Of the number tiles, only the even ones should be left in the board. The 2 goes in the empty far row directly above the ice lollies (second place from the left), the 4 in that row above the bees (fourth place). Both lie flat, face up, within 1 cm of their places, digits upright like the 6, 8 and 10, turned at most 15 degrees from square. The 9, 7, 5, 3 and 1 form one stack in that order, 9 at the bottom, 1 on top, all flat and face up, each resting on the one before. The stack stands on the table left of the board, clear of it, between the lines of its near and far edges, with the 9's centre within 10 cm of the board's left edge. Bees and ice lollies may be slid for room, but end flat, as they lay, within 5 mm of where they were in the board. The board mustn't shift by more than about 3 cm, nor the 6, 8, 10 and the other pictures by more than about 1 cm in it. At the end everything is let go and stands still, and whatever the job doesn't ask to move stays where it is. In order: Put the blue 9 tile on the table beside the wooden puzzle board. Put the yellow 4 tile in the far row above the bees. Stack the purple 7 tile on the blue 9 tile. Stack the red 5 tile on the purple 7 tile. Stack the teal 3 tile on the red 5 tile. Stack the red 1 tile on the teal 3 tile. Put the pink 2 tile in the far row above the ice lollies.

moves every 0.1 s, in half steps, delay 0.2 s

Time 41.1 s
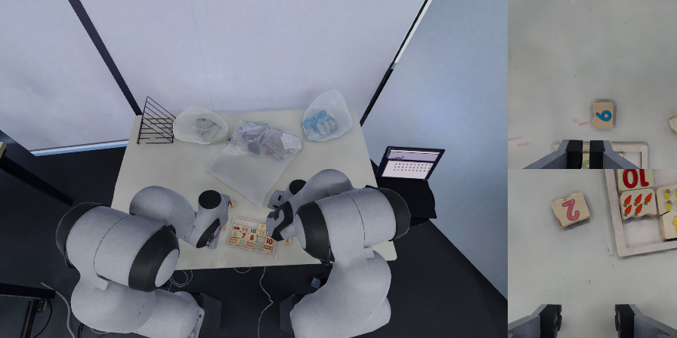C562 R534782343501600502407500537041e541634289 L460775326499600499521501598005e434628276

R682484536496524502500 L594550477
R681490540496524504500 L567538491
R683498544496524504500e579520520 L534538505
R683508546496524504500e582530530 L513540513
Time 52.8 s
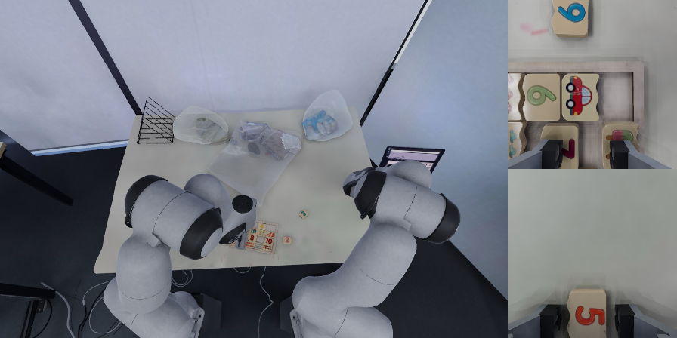C562 R618793362500600500430500571041e579652304 L483791330500600500520500598035e451641294

L500500500500500500495
L500500500500500500495
hold
L498500500500500500505
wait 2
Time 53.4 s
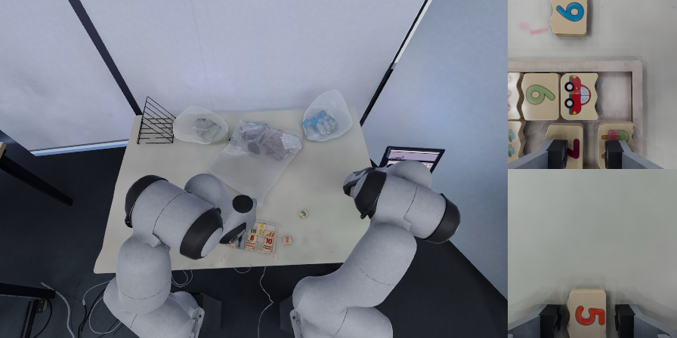C562 R618793362500600500430500571041e579652304 L484791331500600501520499598028e451641294

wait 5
L496482494
L493464489
L494460494498498502491
L498454498498498502491
L502452504
L505450510500496500507
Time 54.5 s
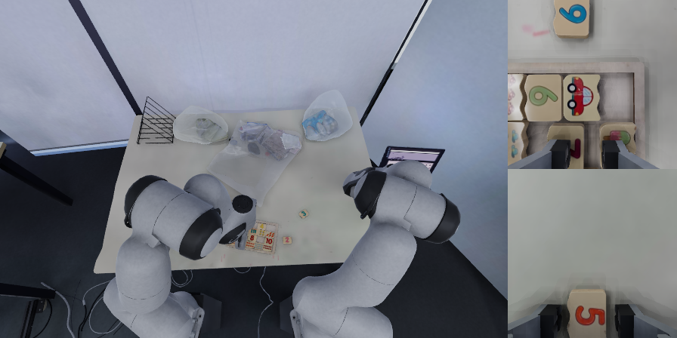C562 R618793362500600500430500571041e579652304 L483790330500600500520500598017e451641294

L503466508
L504482506
L502492504
L502496504
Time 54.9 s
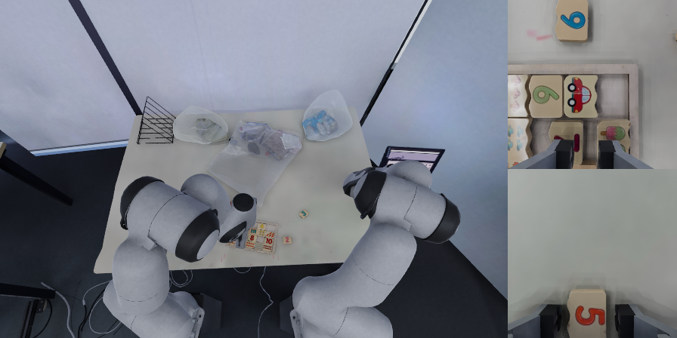C562 R618793362500600500430500571041e579652304 L483788331499600500519500598018e450640293

L504496504
L504492506
L505488510
L507486513
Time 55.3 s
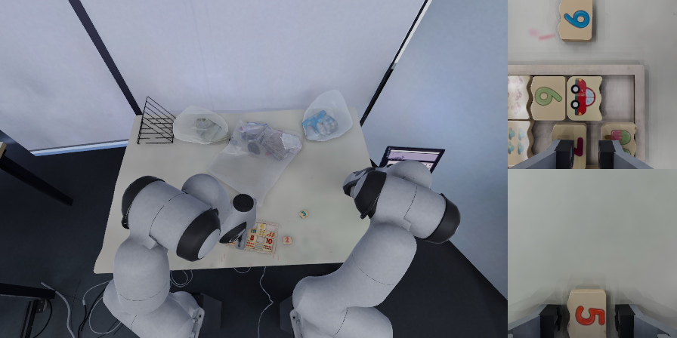C562 R618793362500600500430500571041e579652304 L483790330499600499519501598018e450640293

L507484513
L507486513
L505486510
L504488506
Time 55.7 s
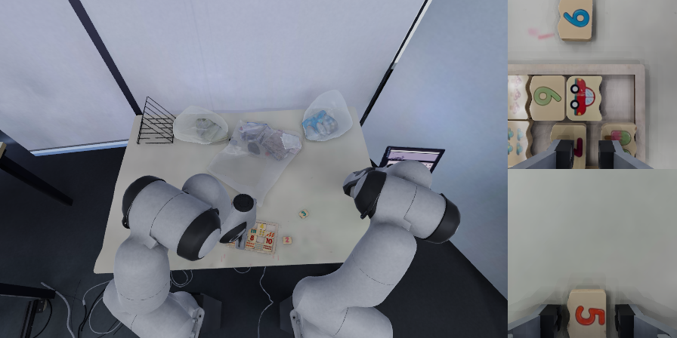C562 R618793362500600500430500571041e579652304 L483790330499600499519501598018e450640293

L500490502
L498490498
L498492498
L498492496
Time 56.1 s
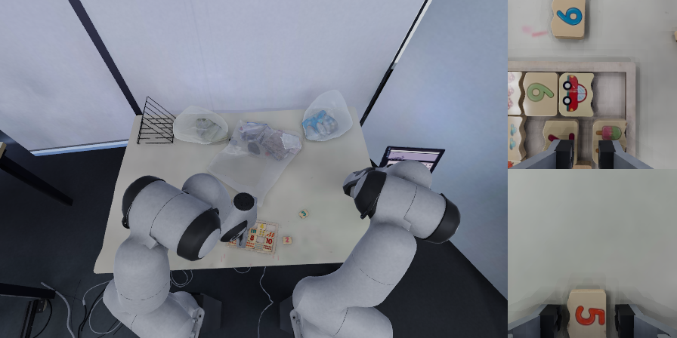C562 R618793362500600500430500571041e579652304 L484789332500600500518500598018e450640293

L496494494
L497496492
L497498492
L498500496
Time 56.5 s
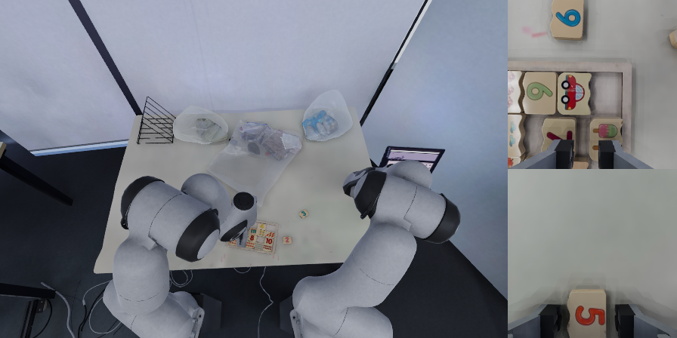C562 R618793362500600500430500571041e579652304 L484788332500600500517500598018e450640293

hold
hold
hold
L498508502
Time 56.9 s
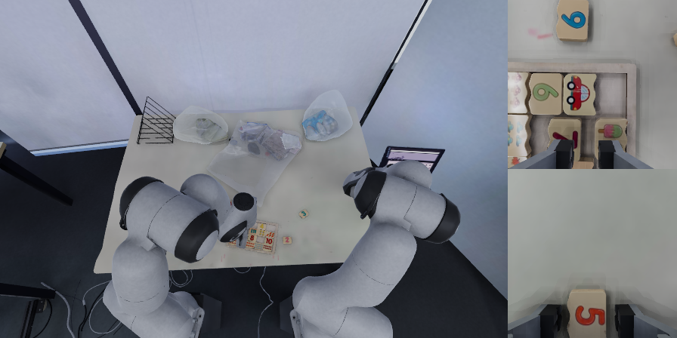C562 R618793362500600500430500571041e579652304 L484788331500600500518500598018e450639292

L498516502
L500520500
L500524502
L500522502
L502522504
L502520504
L502518506
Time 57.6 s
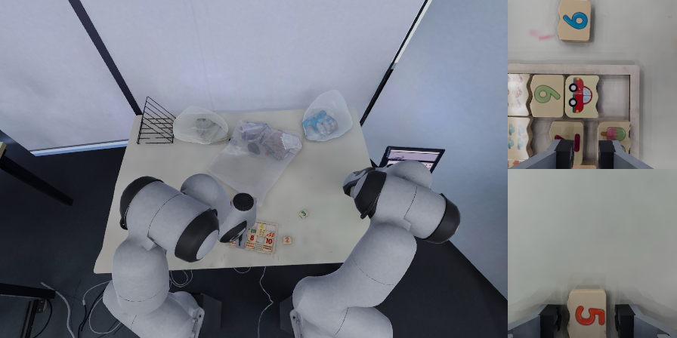C562 R618793362500600500430500571041e579652304 L483788331499600499518501598018e450639293

L502518506
L502518506
L504516506
L505514508
L506510506
L506504504
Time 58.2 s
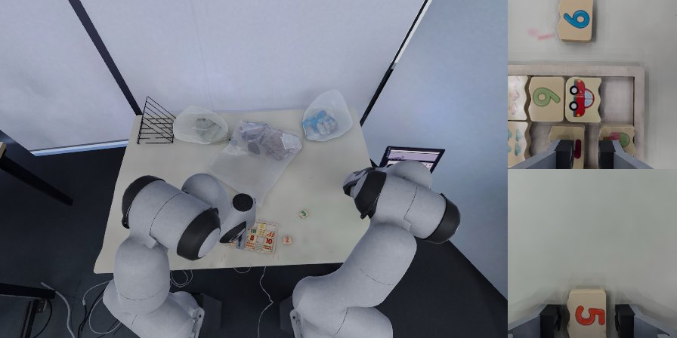C562 R618793362500600500430500571041e579652304 L483790330499600499517501598018e450640294

L504502502
hold
hold
hold
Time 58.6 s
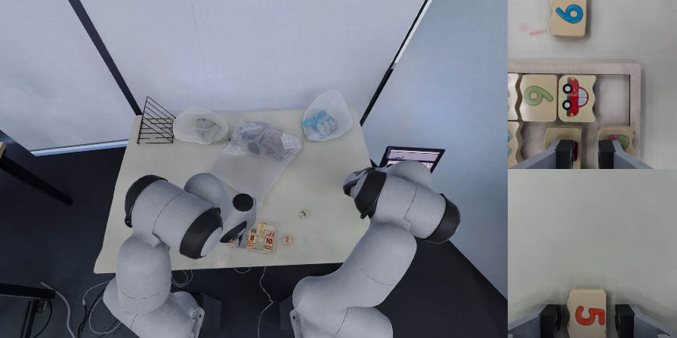C562 R618793362500600500430500571041e579652304 L483791331500600500518500598018e451641294

L488504497
L476506498
L476506496
L476506496
L478506494
L481506492
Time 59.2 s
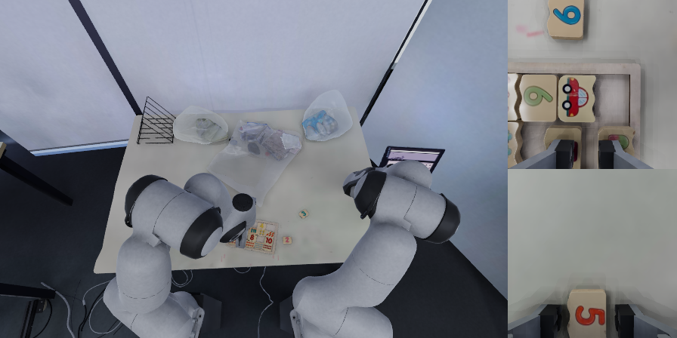C562 R618793362500600500430500571041e579652304 L483791332500600500518500598018e451641294

L481506492498500500510
L481506492498500500510
L481506492498500500508
L482506495
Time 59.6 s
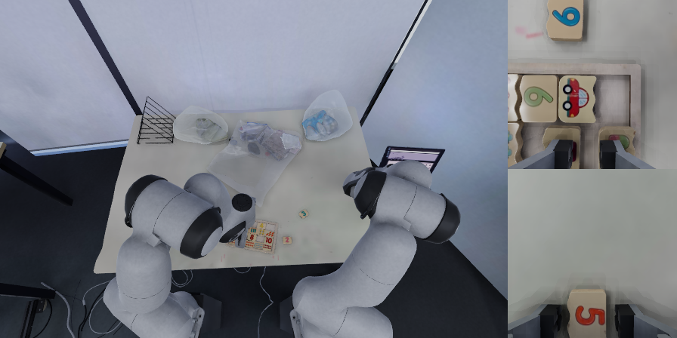C562 R618793362500600500430500571041e579652304 L483791332500600501518499598022e451641294

L482494495
L482482495
L484470495
L485458493
L492456479
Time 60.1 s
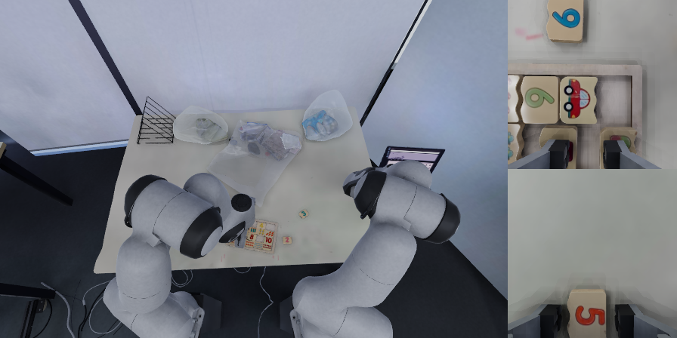C562 R618793362500600500430500571041e579652304 L482791332500600501518499598025e451641294

L499454466
L505454458
L508456454
L505472464500496502505
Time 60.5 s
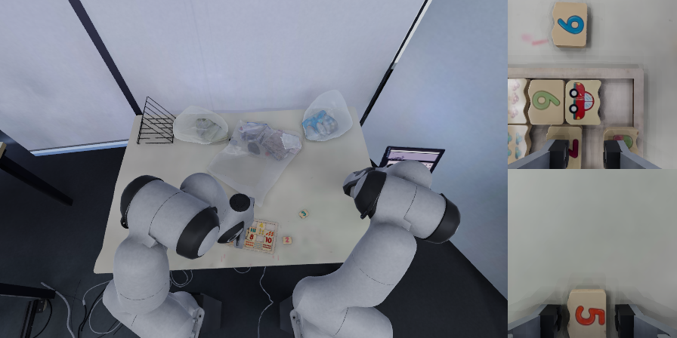C562 R618793362500600500430500571041e579652304 L482789331501600500519499598025e450640294

L502486474500496502505
L499492482
L499496490
L498496494
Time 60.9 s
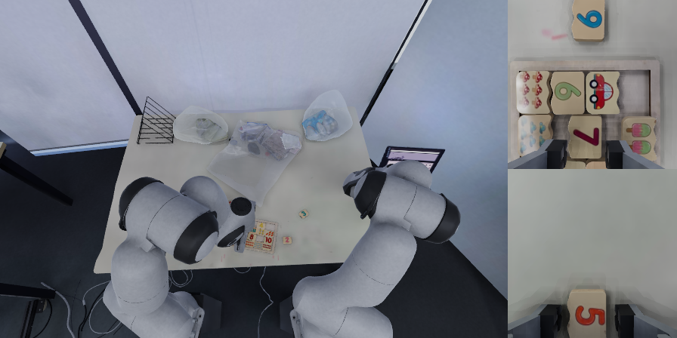C562 R618793362500600500430500571041e579652304 L483789327501600500520500598029e450639292

L500494494
L502492496
L504490496
L504488496
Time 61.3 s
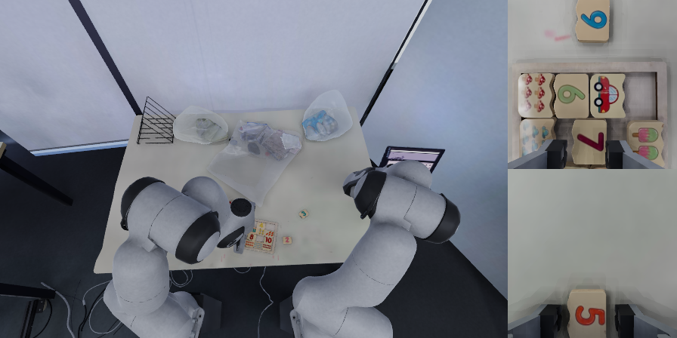C562 R618793362500600500430500571041e579652304 L482789326500600499520501598029e450639292

L504488496
L504488496
L502488498
L500488498
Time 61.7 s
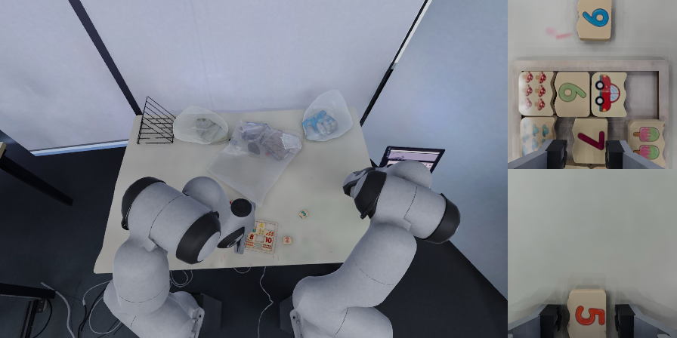C562 R618793362500600500430500571041e579652304 L482789326500600500519500598029e451639292

L498488500
L496490498
L496492498
L496496498
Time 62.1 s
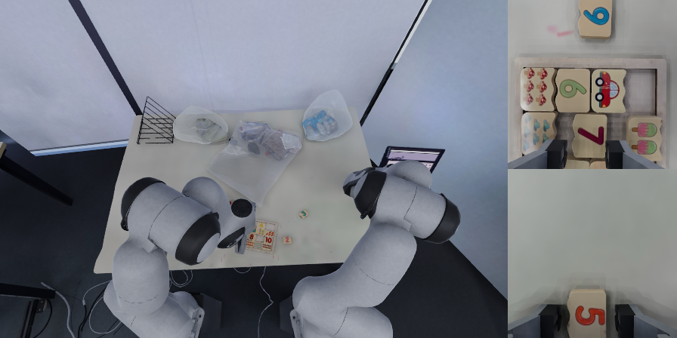C562 R618793362500600500430500571041e579652304 L483789326501600500518500598029e451639291

hold
hold
hold
hold
